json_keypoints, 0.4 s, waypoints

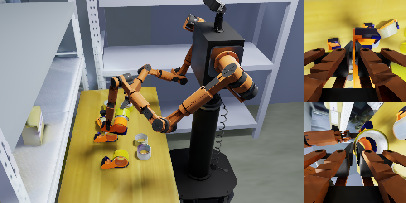R 506 28 259, 52 78 -35, -5 -38 -92, 6. L 594 119 195, 19 -16 -97, -18 -98 12, 4. Camera 478 1312 1173, -9 -82 -56, -99 11 0
{"right": {"points": [443.7, -65.5, 301.4, 506.3, 33.4, 271.7, 504.9, 23.4, 247.2]}, "left": {"points": [571.3, 137.6, 311.2, 591.9, 107.0, 196.4, 596.1, 130.1, 193.4]}}

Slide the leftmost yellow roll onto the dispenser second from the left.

{"right": {"points": [447.9, -53.0, 307.1, 509.4, 45.2, 274.3, 508.4, 37.6, 255.8]}, "left": {"points": [571.7, 136.6, 312.5, 593.2, 107.6, 197.6, 596.8, 127.1, 195.1]}}
